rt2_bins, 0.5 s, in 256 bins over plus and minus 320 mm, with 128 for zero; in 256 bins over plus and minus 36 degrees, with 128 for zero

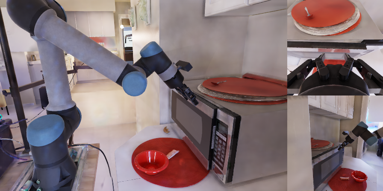R 568 90 298, 64 6 -76, 8 -100 0, 70. Camera 258 -603 552, 14 94 -30, 99 -15 -2

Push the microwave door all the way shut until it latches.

0 135 128 127 128 125 128 45
